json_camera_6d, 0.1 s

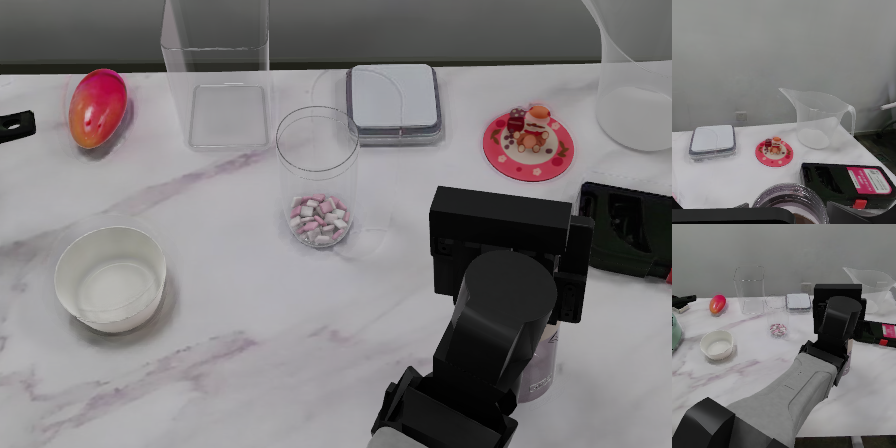R 156 16 743, 30 -68 67, 95 14 -29, 66. Camera 813, 0 -58 -81
{"arm": {"position": [0.156, 0.016, 0.743], "rotation": [-0.102, -0.720, -0.686, 0.948, 0.140, -0.287], "gripper": 0.066}}

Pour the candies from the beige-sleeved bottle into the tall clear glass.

{"arm": {"position": [0.152, 0.015, 0.737], "rotation": [0.008, -0.605, -0.796, 0.954, 0.244, -0.176], "gripper": 0.025}}
